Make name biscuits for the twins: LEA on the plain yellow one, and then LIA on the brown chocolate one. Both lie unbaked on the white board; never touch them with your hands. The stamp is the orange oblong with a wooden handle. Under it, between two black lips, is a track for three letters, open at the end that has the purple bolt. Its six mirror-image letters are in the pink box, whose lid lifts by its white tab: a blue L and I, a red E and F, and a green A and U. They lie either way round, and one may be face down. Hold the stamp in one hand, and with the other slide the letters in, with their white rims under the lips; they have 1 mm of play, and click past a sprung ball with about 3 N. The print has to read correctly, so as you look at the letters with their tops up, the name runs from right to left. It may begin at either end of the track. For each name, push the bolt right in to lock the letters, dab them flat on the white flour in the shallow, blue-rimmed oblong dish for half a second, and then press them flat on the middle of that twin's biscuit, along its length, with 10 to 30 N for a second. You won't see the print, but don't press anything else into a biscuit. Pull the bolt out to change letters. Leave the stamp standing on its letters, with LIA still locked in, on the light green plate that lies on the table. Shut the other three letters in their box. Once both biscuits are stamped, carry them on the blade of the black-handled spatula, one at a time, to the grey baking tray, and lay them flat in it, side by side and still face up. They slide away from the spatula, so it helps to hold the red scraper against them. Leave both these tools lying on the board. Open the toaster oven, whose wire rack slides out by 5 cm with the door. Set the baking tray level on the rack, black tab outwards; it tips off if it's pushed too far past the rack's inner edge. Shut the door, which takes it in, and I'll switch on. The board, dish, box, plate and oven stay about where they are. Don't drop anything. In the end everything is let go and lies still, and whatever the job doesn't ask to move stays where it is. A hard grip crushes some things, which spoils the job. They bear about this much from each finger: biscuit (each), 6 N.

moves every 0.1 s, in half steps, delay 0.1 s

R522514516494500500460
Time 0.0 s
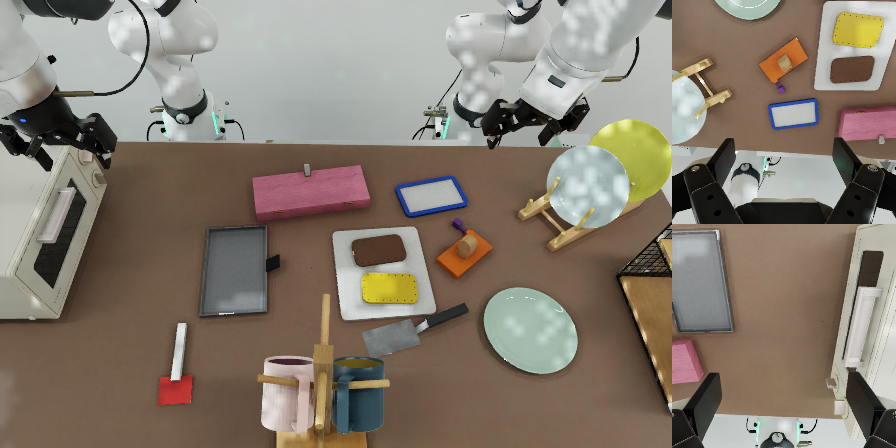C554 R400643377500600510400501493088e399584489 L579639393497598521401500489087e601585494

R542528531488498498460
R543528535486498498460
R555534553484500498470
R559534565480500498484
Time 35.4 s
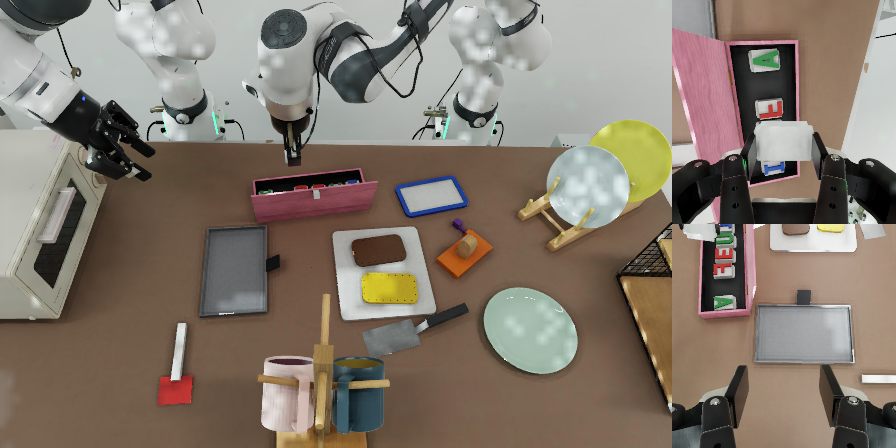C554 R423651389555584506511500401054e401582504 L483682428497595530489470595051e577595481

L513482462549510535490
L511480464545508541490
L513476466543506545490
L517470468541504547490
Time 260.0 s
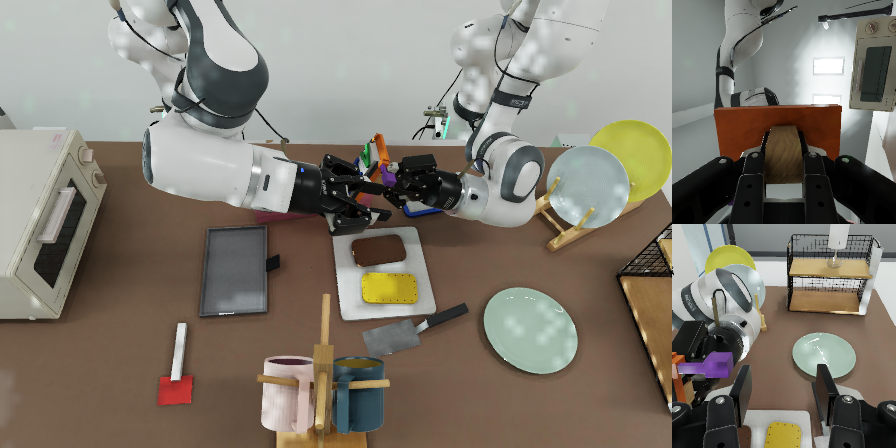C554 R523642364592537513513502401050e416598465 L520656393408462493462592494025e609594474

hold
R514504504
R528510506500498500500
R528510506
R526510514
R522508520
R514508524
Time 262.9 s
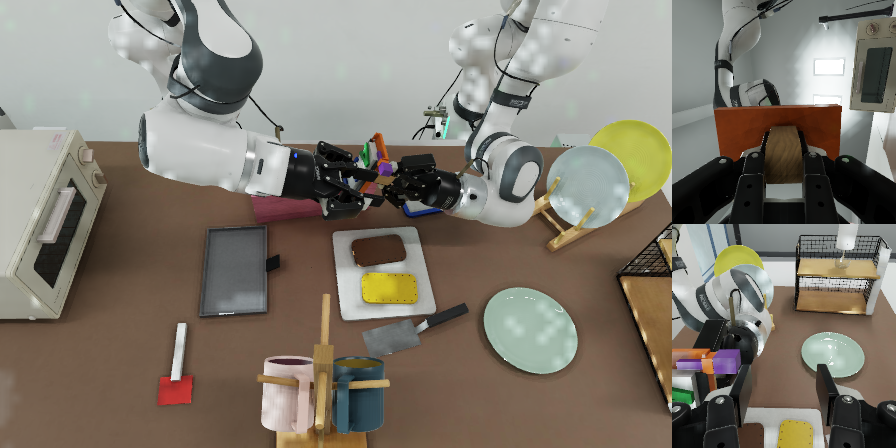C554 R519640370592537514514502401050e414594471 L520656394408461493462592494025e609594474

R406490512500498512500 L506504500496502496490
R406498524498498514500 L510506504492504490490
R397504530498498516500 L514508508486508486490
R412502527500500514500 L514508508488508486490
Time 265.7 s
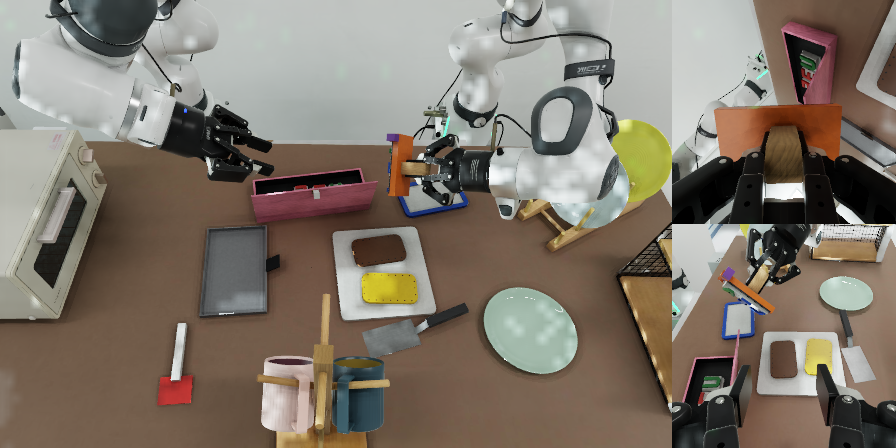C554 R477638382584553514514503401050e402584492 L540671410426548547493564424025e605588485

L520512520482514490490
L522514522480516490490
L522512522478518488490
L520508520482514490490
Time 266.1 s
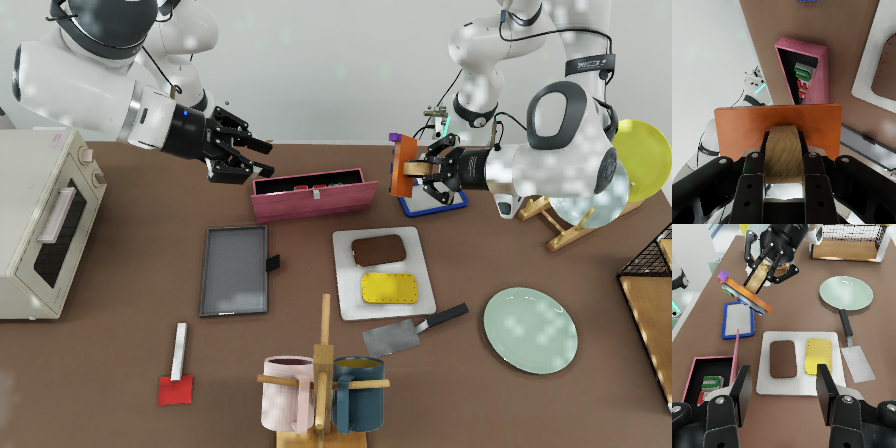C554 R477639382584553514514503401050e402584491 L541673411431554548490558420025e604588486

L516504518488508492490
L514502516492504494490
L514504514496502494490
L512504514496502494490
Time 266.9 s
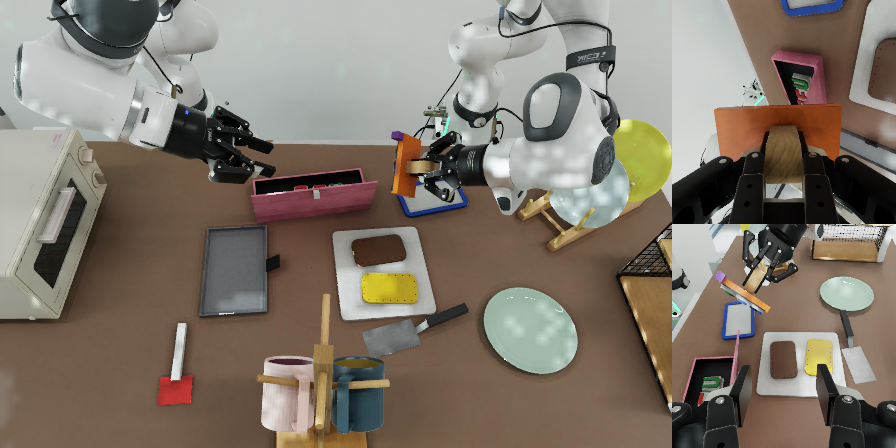C554 R477638382584553514515503401050e402584491 L543673412435559548487554417025e603587488

L504502506
L504502502
hold
L502500496
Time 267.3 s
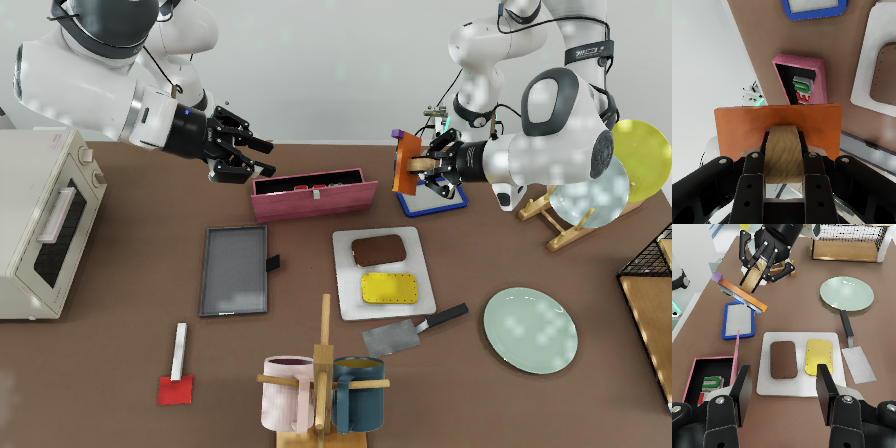C554 R477638382584553514515503401050e402584491 L543673414436560548488553416025e603586490

L502500496
hold
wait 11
L506506504490512496490
L514514512480522492490
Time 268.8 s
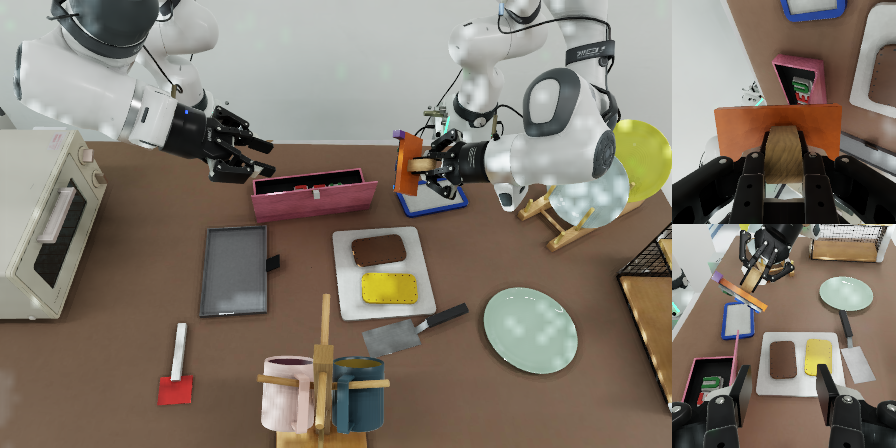C554 R477638382584553514514503401050e402584491 L544674414436560547488553416025e603586490

L520522518470530486490
L524524520462534481490
L524522524458536481490
L526522530458538479490
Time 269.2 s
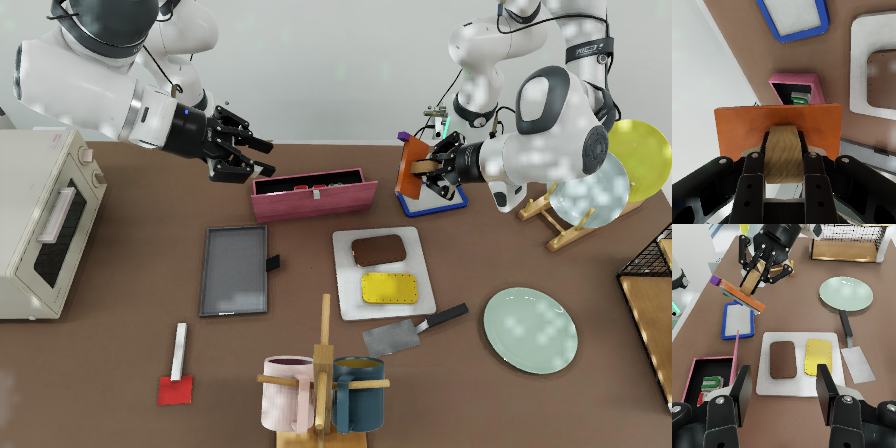C554 R477638382584553514514503401050e402584491 L547678415446569548475541413025e602586492

L527524536458540479490
L529528538458540481490
L529530538458540483490
L531530539458540483490
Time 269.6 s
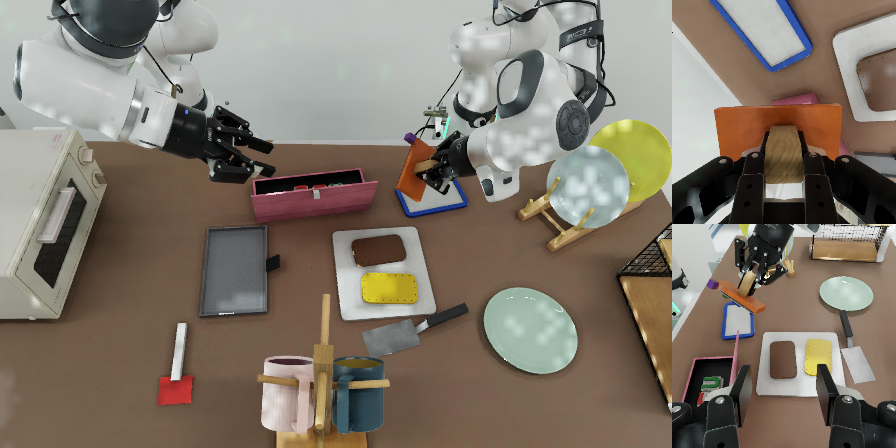C554 R477638382584553514514503401050e402584491 L549681418459579545461529413025e599585497

L533530539458542481490
L535530539458542481490
L535528539458542481490
L535528539458542483490
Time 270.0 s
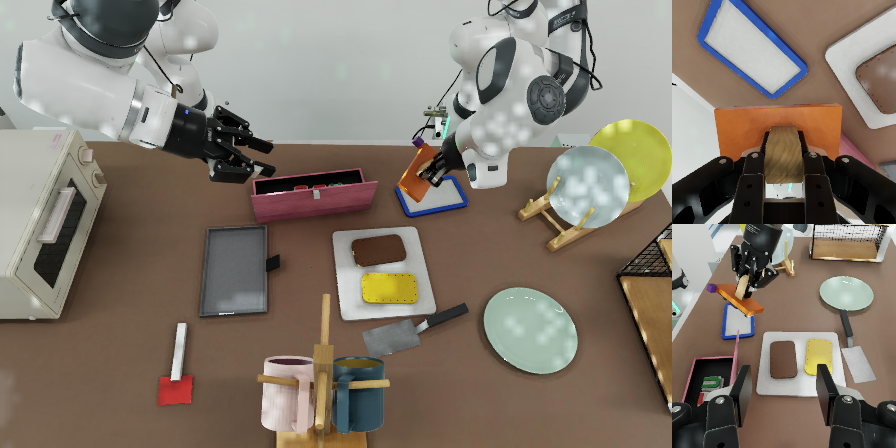C554 R477638382584553514514503401050e402584491 L553687422473589537442515420025e596583506

L535528539458544483490
L537528539458544483490
L537528539460544483490
L537528539460546483490
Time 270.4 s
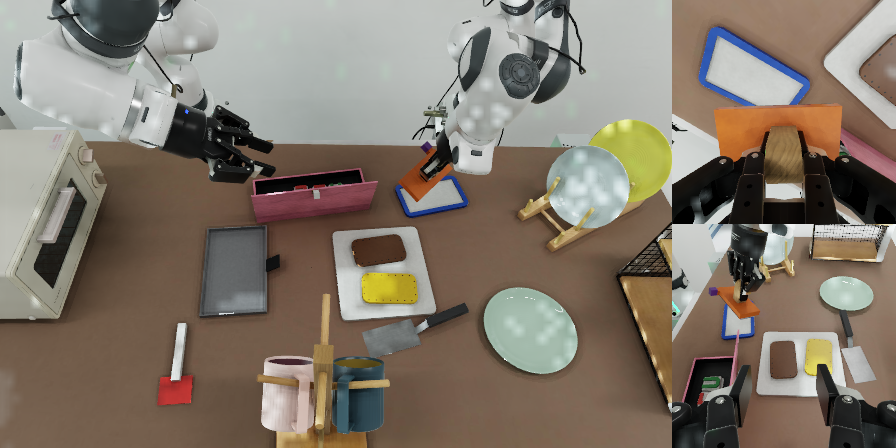C554 R477638382584553514514503401050e402584491 L555691425483595527428506431025e593583515

L537528537460546483490
L537528535460546483490
L537526535460546483490
L537524535460546483490
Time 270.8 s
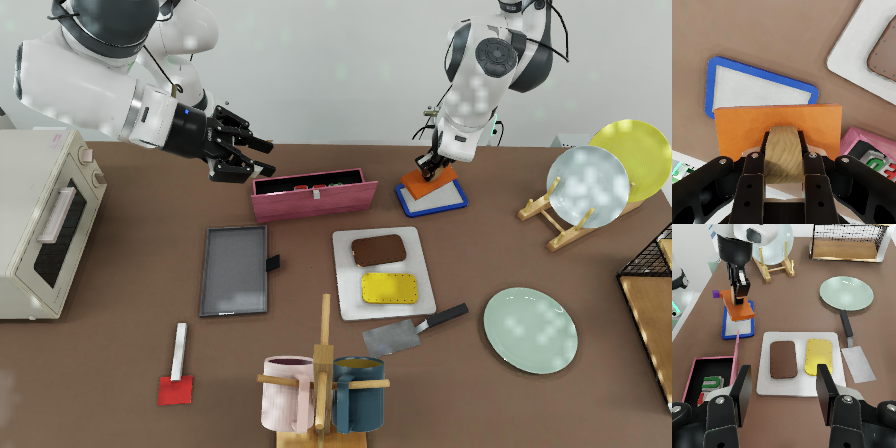C554 R477638382584553514514503401050e402584491 L558697429492599515414501449025e592584525

L537530535462546485490
L537534533462542485490
L532526525470532488490
L528524518478520490490
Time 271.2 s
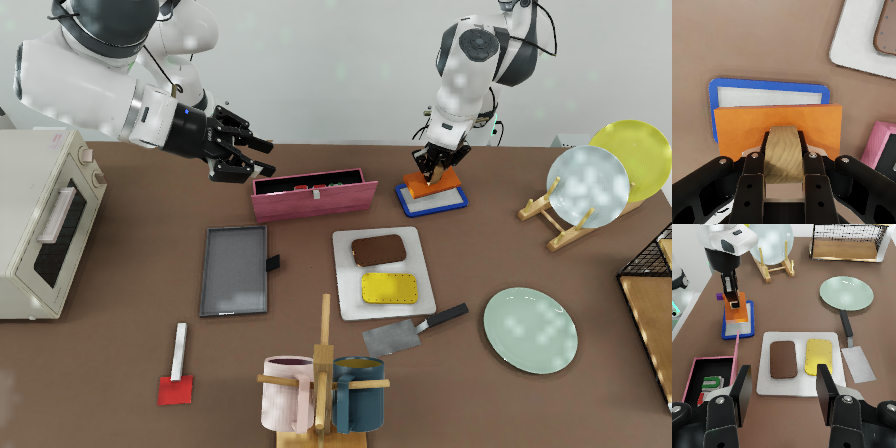C554 R477638382584553514514503401050e402584491 L561703432498600502405498469025e592585534

L520520510484512492490
L516518502486506494490
L512516500488504496490
L510516500490504496490
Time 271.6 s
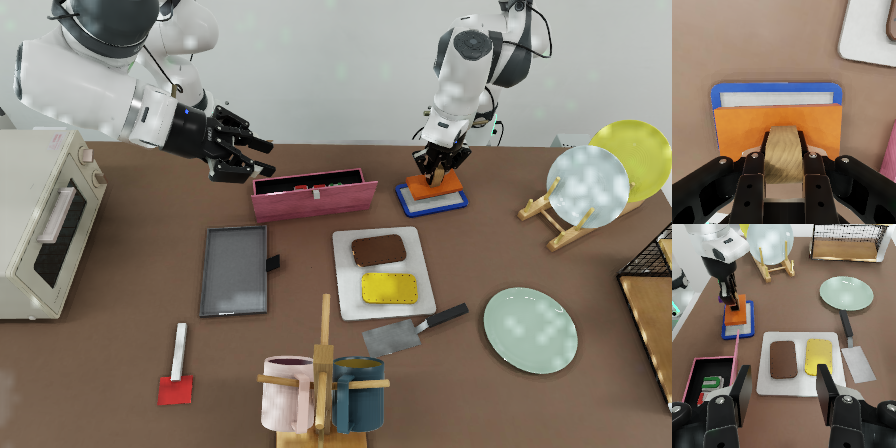C554 R477638382584553514514503401050e402584491 L563708434500600497403499475025e592586537

L508516500492504496490
L504518500492504496490
L502520500494504498490
L502518500494504498490
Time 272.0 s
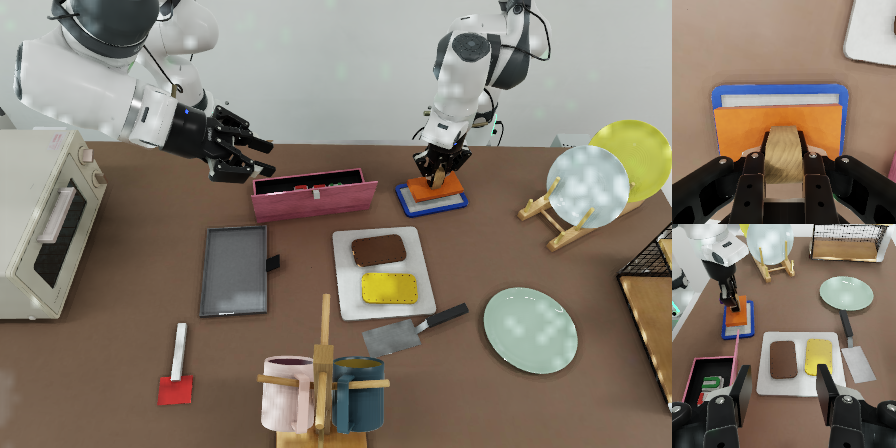C554 R477638382584553514514503401050e402584491 L564710434501600495403500475025e592586537

L502514498496504498490
L500510498
L498506496
L498504496494502498490
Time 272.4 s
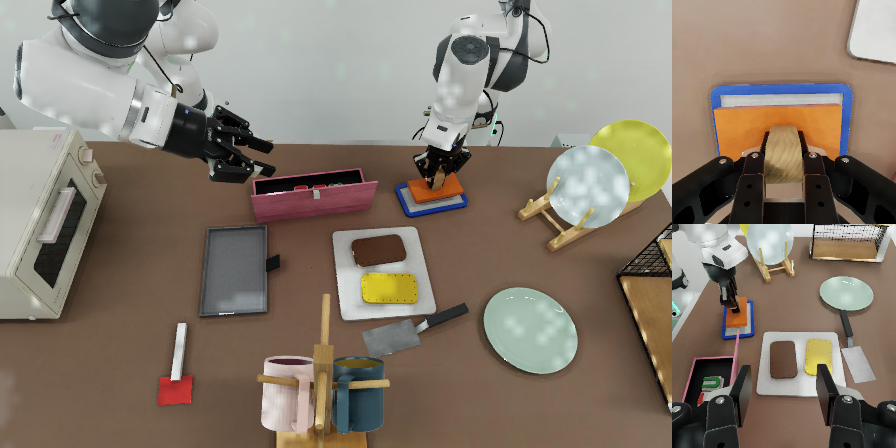C554 R477638382584553514514503401050e402584491 L564711435501600496403500476025e592586537

L500502496494502498490
hold
hold
hold
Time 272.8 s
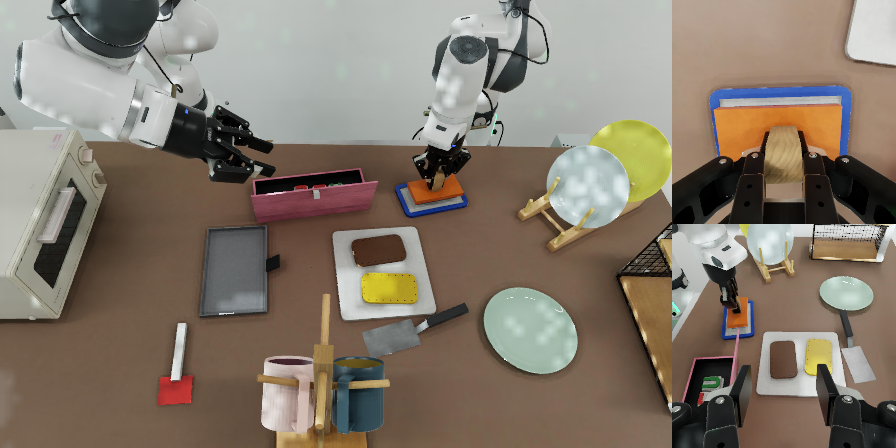C554 R477638382584553514514503401050e402584491 L564711434502600494403500477025e592586536

hold
hold
hold
hold
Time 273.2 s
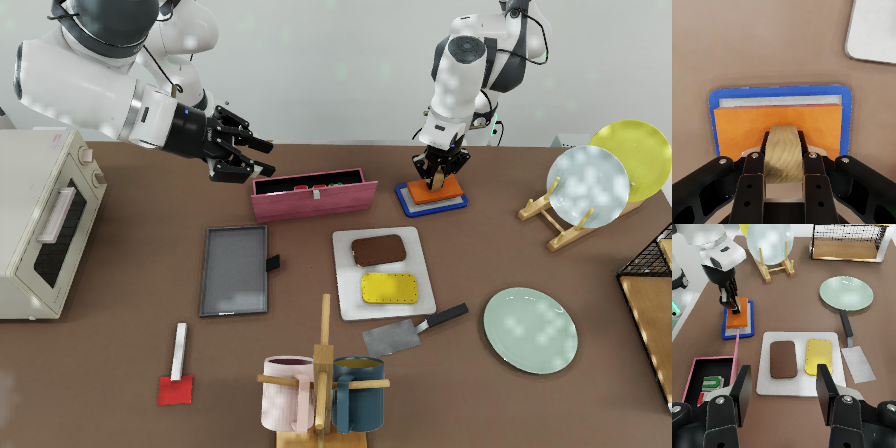C554 R477638382584553514514503401050e402584491 L564712434502600493403500477025e592586537

L500508500
L500516500
L500524500
L498528500
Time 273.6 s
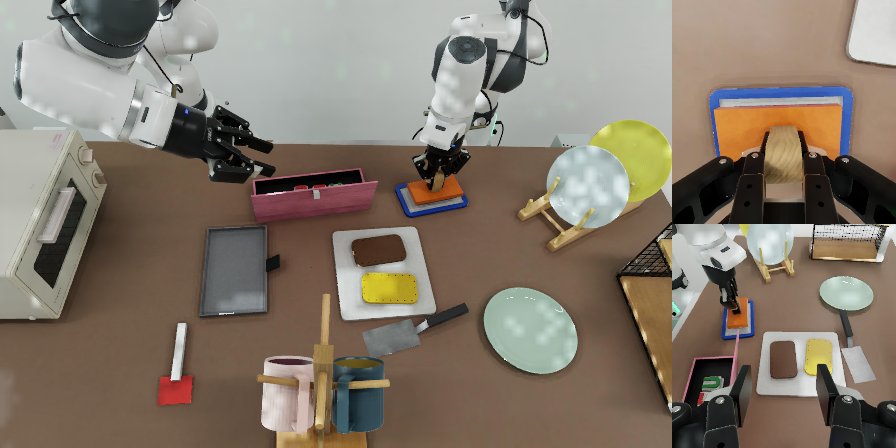C554 R477638382584553514514503401050e402584491 L565713434502600492403500476025e592586536

L496528500
L494524500
L496522504
L498526510506500500490
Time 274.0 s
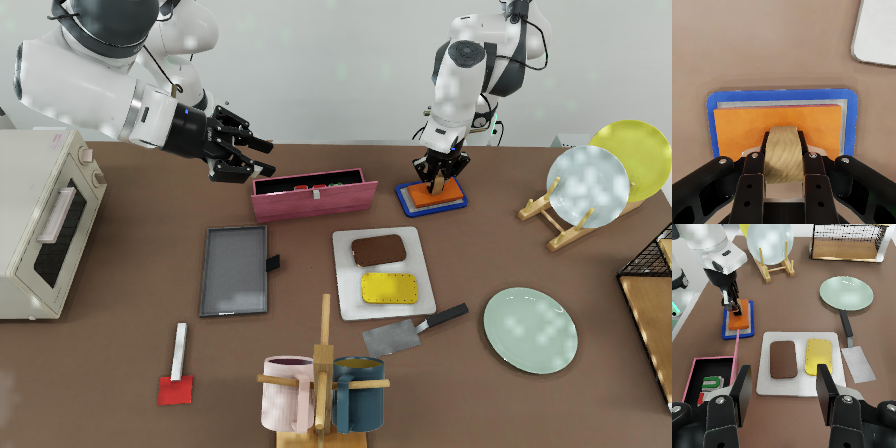C554 R477638382584553514514503401050e402584491 L565714434502600492403500476025e593585534

L500530514508500500490
L502534518508500500490
L504538522510500500490
L504538522510500500490
L504538522510500500490
L504538522510500500490
L504538522510500500490
L504538522510500500490
L504538522510500500490
L504538522510500500490
L504538522510500500490
L504538522510500500490
L504538522510500500490
L504538522510500500490
L504538522510500500490
L504538522510500500490
L504538522510500500490
L502506516506500500490
L500474510504500500490
L498440486
L495408460502502500490
L493412430
L493432414500506498490
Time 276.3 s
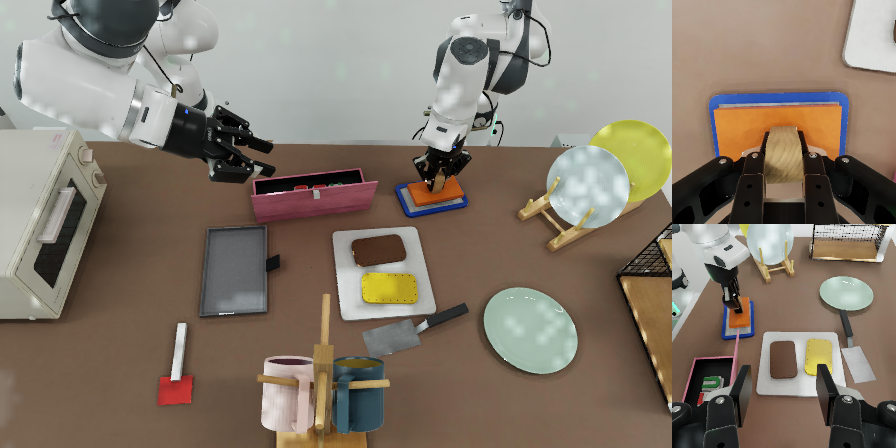C554 R477638382584553514514503401050e402584491 L563707429501600492403499477025e593585534

L496460406
L495486426506504500490
L481502424510504502490
L467506417510504502490
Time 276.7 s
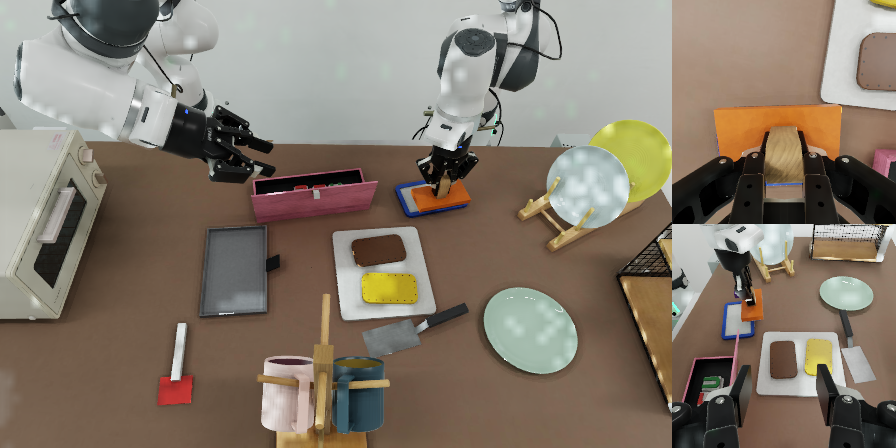C554 R477638382584553514514503401050e402584491 L564702419502599489402500478025e592584529

L458502405508504500490
L461500419506504502490
L447500427506504502490
L435500433506504502490
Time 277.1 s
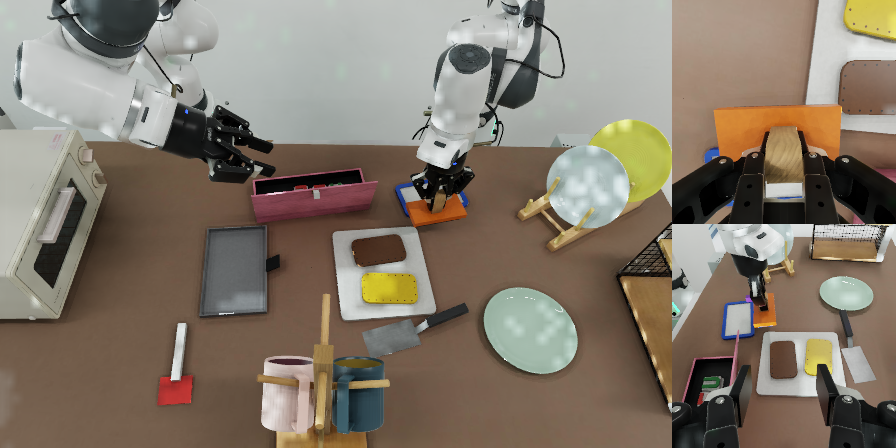C554 R477638382584553514514503401050e402584491 L559702409502600491402501480025e593583516

L423496433506502502490
L435496447506502502490
L431496453506502502490
L427496457508502502490
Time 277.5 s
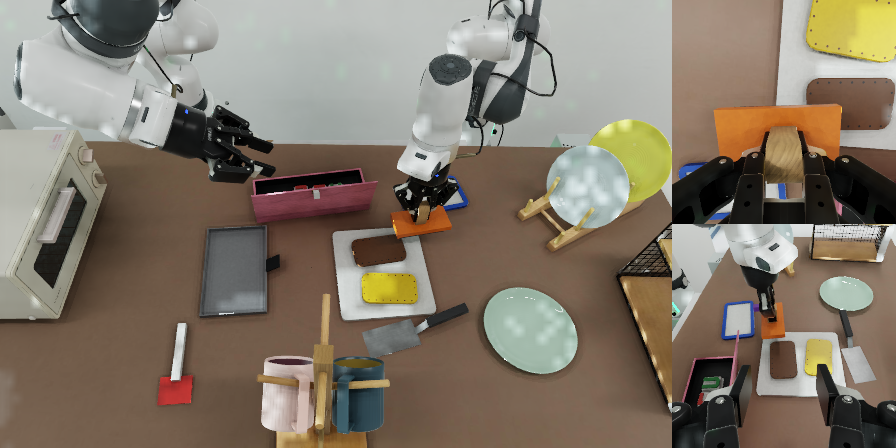C554 R477638382584553514514503401050e402584491 L550702401502599490402500482025e593584505

L417494457508502502490
L429492465508502502490
L433500467508502502490
L440508471508502500490
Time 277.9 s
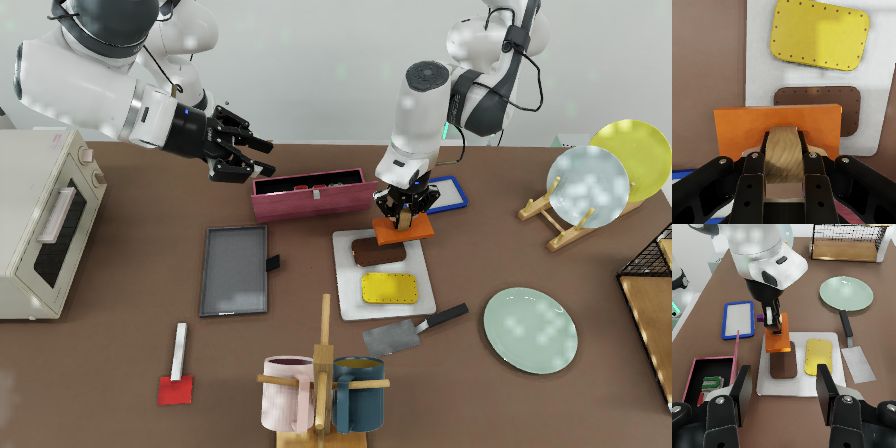C554 R477638382584553514514503401050e402584491 L538702396501600490401500483025e594586495

L444512473506502500490
L448512477506502500490
L462508481506500502490
L476510486506500500490
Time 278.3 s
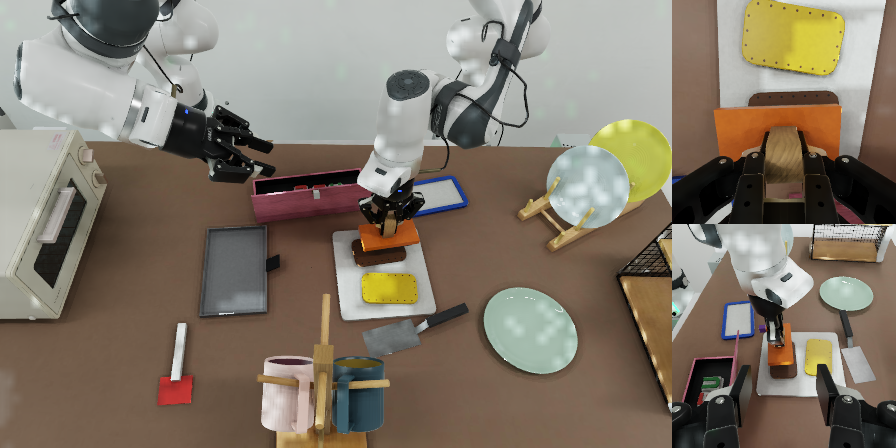C554 R477638382584553514514503401050e402584491 L532705394502600490401500484025e594588488

L490510488
L494510490
L496510490
L494510488
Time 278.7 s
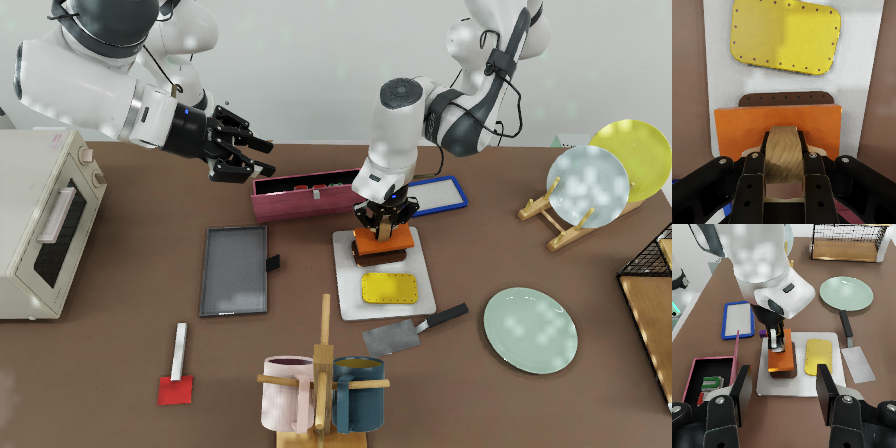C554 R477638382584553514514503401050e402584491 L530708394502600492401501484025e594589484

L494512488
L494512486
L494506486
L494502484
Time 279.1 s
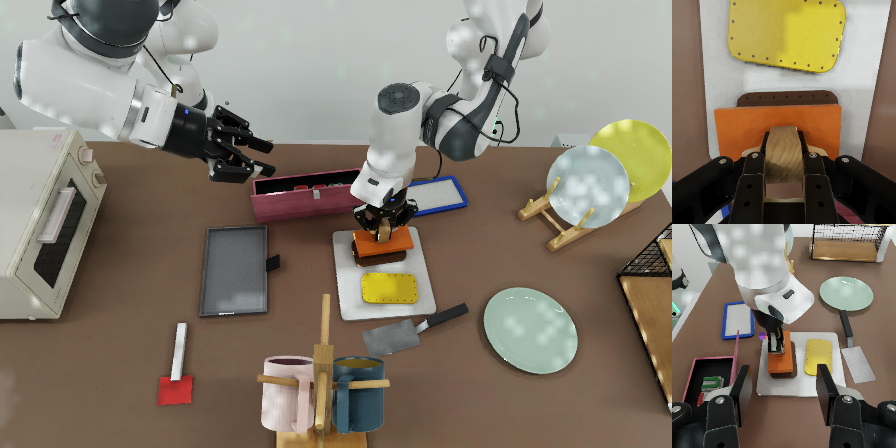C554 R477638382584553514514503401050e402584491 L530710394503600492401501484025e594590483

L494496486
L494494486
L494492486
L496492486
L496494486
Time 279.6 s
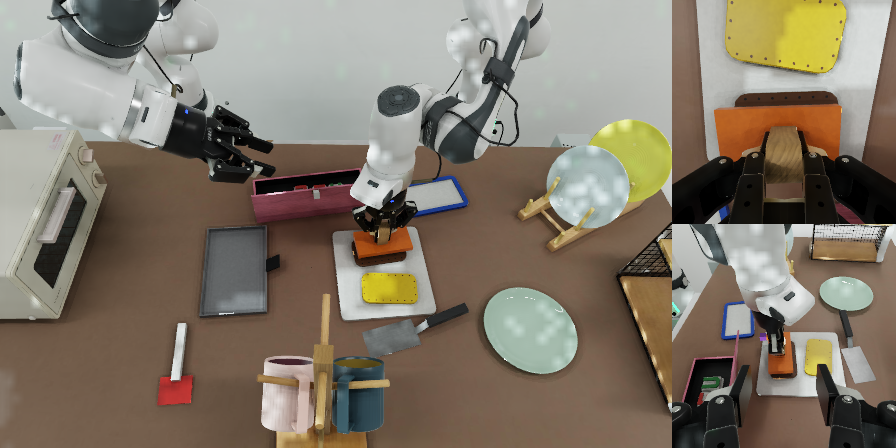C554 R477638382584553514514503401050e402584491 L530710393502600492401501484025e594590482

L498496490
L500500496
hold
L504500504
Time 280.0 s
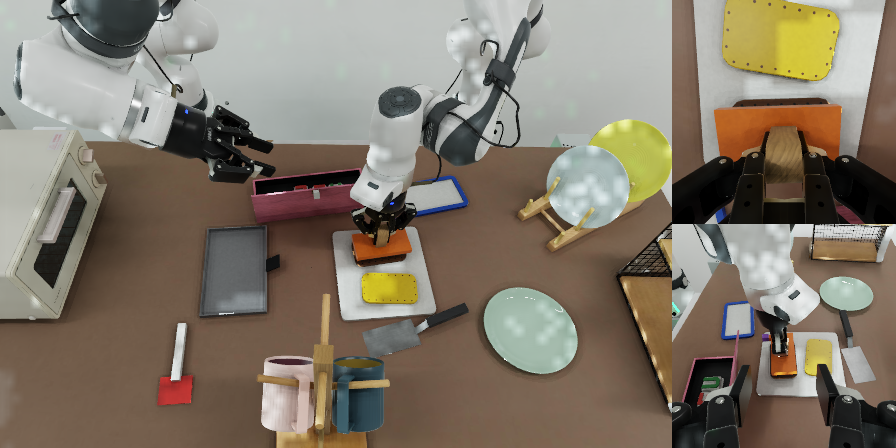C554 R477638382584553514514503401050e402584491 L529710392501600492401500484025e594591481

L504498504
L504496502
L502496502
hold
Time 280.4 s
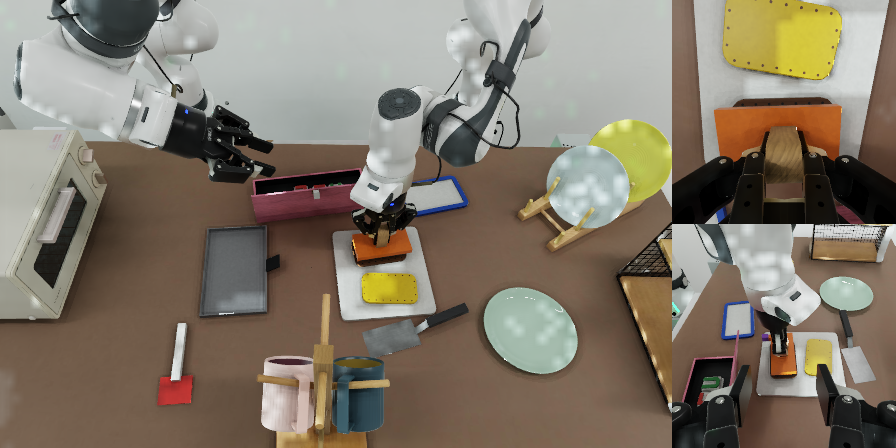C554 R477638382584553514514503401050e402584491 L530710392501600493401500483025e594591481

hold
hold
hold
hold
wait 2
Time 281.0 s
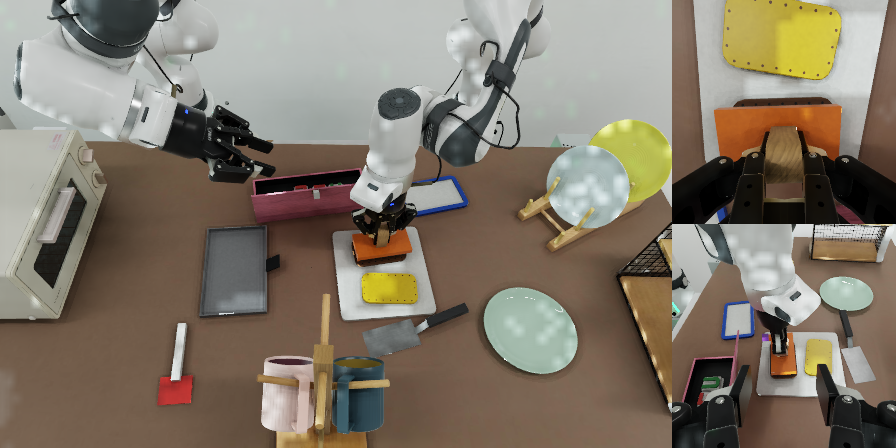C554 R477638382584553514514503401050e402584491 L529710392502600493401500484025e594591481

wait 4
L504508500
L504516500
L504524500
L502532502
L502544500
L498550498
L498552498
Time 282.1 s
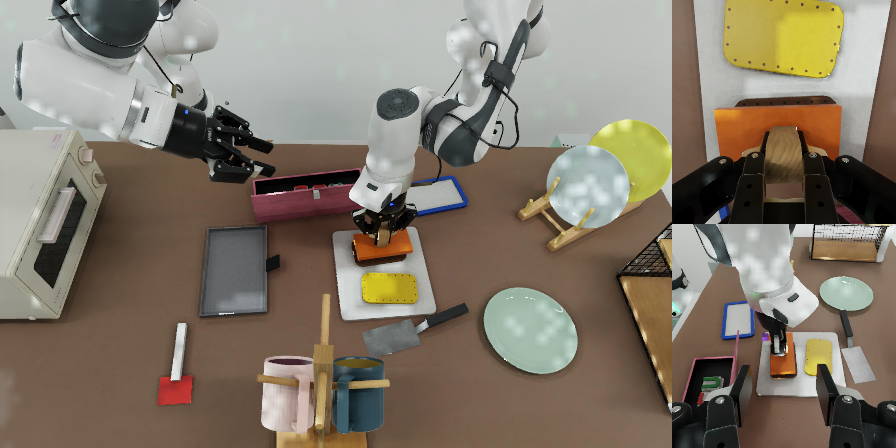C554 R477638382584553514514503401050e402584491 L530711392503600492401502486025e594591481

L498558504504496504490
L500562508506496504490
L502566512510494506490
L504570514512496506490
L504574518514496506490
L506576520514496506490
L506576520514496506490
L506576520514496506490
L506576520514496506490
L506576520514496506490
L506576520514496506490
L506576520514496506490
L506576520514496506490
L506576520514496506490
L506576520514496506490
L506576520514496506490
L506576520514496506490
L506576520514496506490
L506576520514496506490
L506576520514496506490
L506576520514496506490
L506576520514496506490
L506576520514496506490
L506576520514496506490
R500500500500500500488 L502548512510496506490
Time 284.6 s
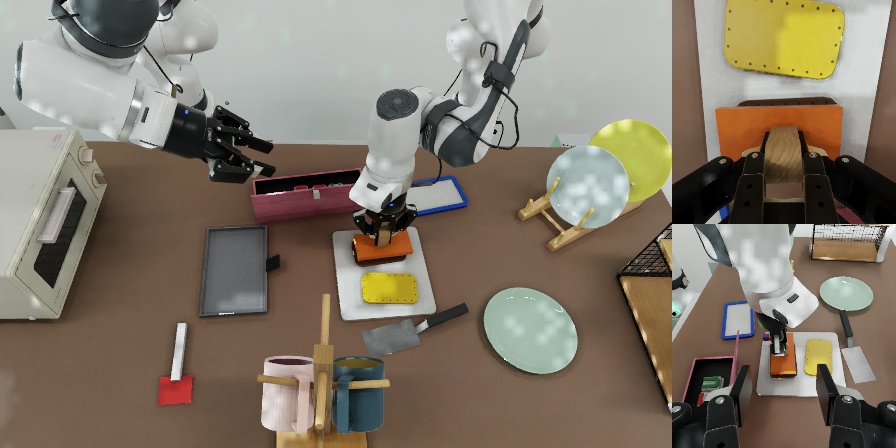C554 R477638382584553514514503401050e402584491 L530711392503600492401502486025e594591480

R500500500500500500488 L498518506506496504490
R500500500500500500490 L498518506504496504490
R502506502506500504500 L496488504504496504490
R504510504512500506500 L496458502504496504490
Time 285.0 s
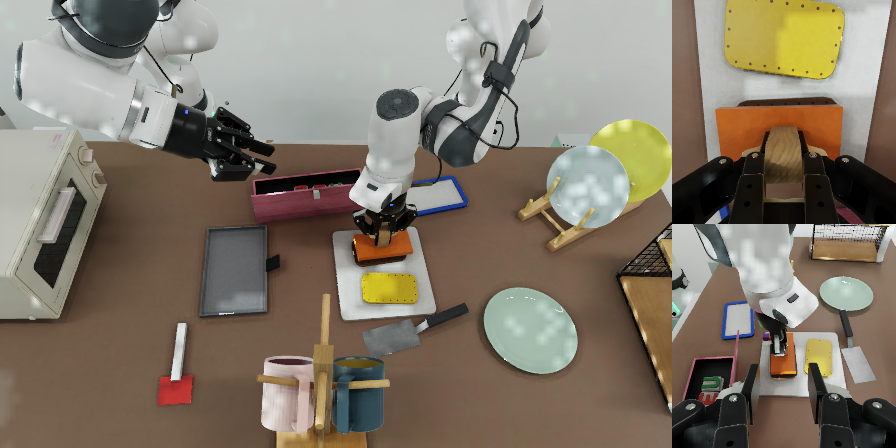C554 R477638382584553514514503401038e402584491 L530711392503600492401502486025e594591481

R506516508518500510500 L494430500502496504490
R504514506518500510500 L496434500
R504518506522500516500 L508424498
R506522508528500520500 L520420496
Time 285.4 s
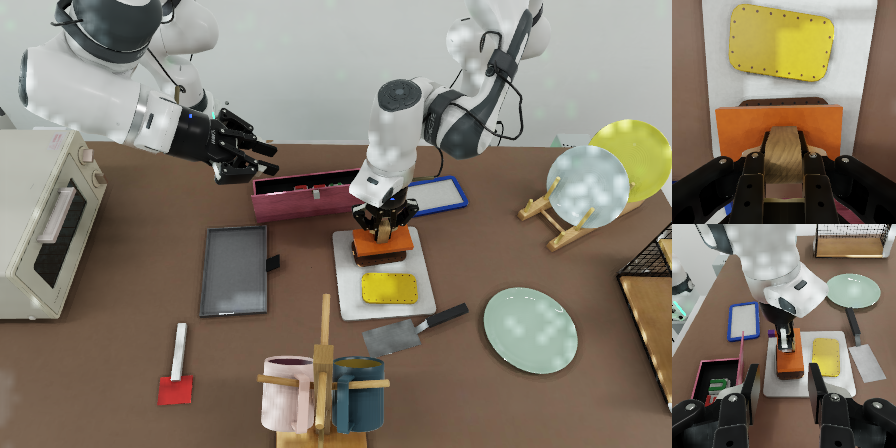C554 R478640383583553517514510401038e403584489 L530703391503600493401501485025e594589484

R506524510532500525500 L528416492
R508526508534500525500 L548432477
R508528508536500527500 L565452467
R508530506536500527500 L577472459502500504490
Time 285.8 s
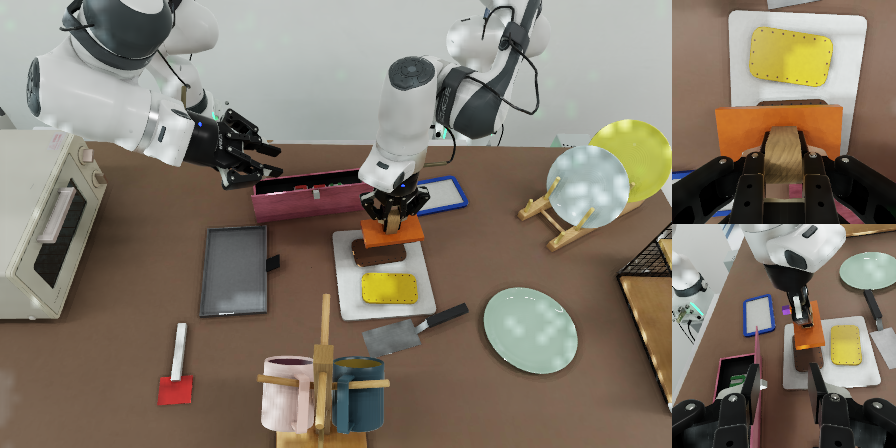C554 R480643385579557524513523404038e403586486 L534693389503600492401502485025e594588488

R508530506534502529500 L583488453
R508530506534502529500 L583496451
R508528508532504531500 L581498451502500506490
R504520504524502524500 L551498467502500506490
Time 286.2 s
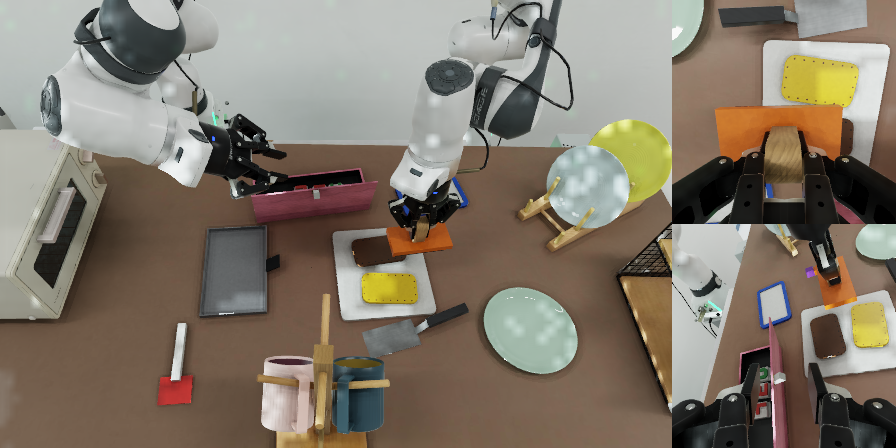C554 R482648387573560534508542410038e405588480 L549690381504600492401502486025e596587489

R504520504522502524500 L549500465502502506490
R502520506524504526500 L551500461502502506490
R502524508526504530500 L561500453504502506490
R502518504520504526500 L547504461504500506490
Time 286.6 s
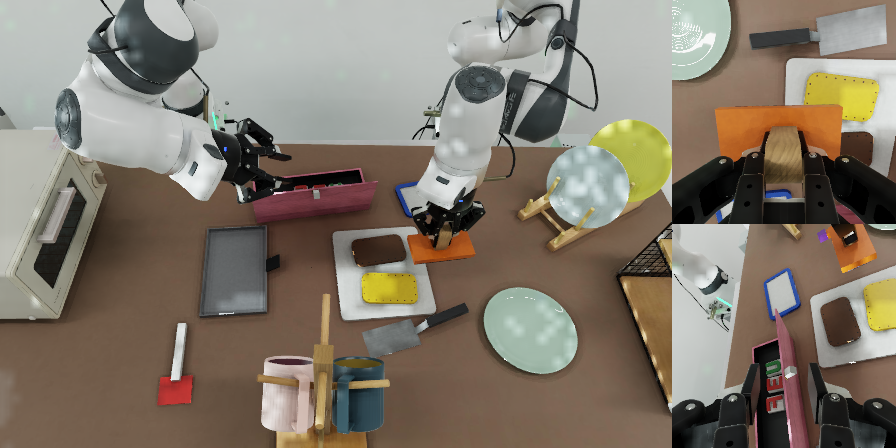C554 R483651388568562539503551414038e407590477 L557689377504600491401503488025e598587488

R502520504520502528500 L549506455504500508490
R502520504522504530500 L551510451504500508490
R502522506525504532500 L561512443504500508490
R502518502520504526500 L545512453504500508490
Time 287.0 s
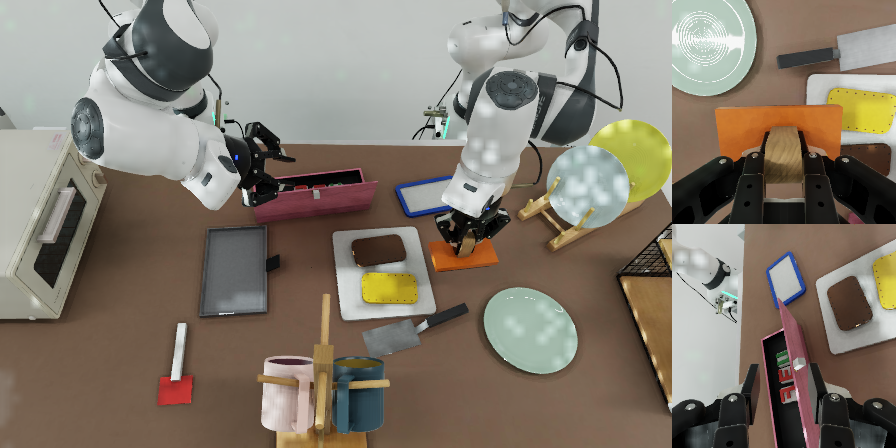C554 R484654390562564545495560420038e408592473 L569688371504600491401503488025e600588486

R502520502520504526500 L547514451504500508490
R500522502520504530500 L551512447504500506490
R500524506521506534500 L561512441504502506490
R500518502516504528500 L549512451502500506490
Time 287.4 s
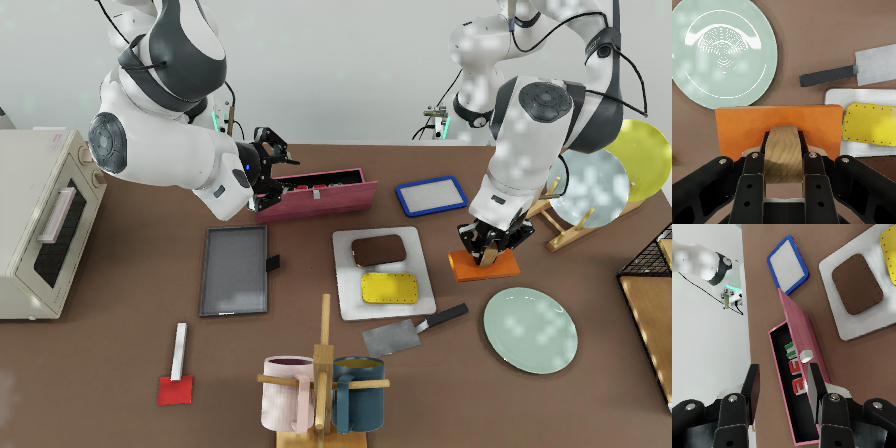C554 R485657391556566550487567427038e410594469 L578687365503600492401502489025e603589483

R502518502516506530500 L553512447502502506490
R500520502515506532500 L557514445
R500522504517508536500 L569512439
R498516500512506530500 L553512447
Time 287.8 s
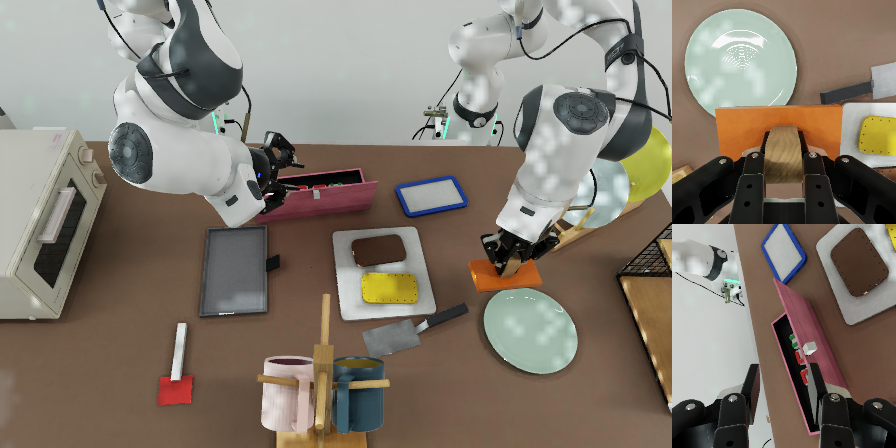C554 R486660392551567554479570432038e412596467 L585687360502600492401502490025e605590480

R500518500514506530500 L557516445
R498518502513506534500 L561518441502502502490
R498522504515508538500 L571518437
R502526504517510542500 L569542437
